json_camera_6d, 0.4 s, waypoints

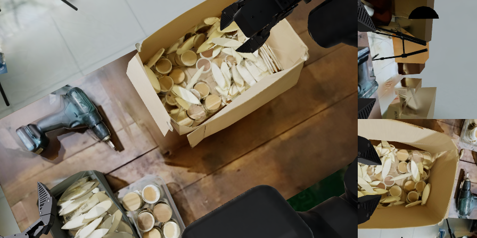R 126 -190 809, -33 22 92, -60 -80 -2, 55. L -359 140 774, -21 -86 46, 97 -23 2, 108. Camera 1025, 0 -21 -98
{"right": {"position": [0.126, -0.190, 0.809], "rotation": [-0.729, 0.556, -0.399, -0.599, -0.801, -0.021], "gripper": 0.055}, "left": {"position": [-0.359, 0.140, 0.774], "rotation": [-0.092, -0.448, -0.889, 0.972, -0.233, 0.016], "gripper": 0.108}}

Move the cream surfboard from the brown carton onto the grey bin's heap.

{"right": {"position": [0.074, -0.154, 0.944], "rotation": [-0.575, 0.771, -0.274, -0.798, -0.602, -0.018], "gripper": 0.054}, "left": {"position": [-0.359, 0.140, 0.774], "rotation": [-0.092, -0.448, -0.889, 0.972, -0.233, 0.016], "gripper": 0.108}}
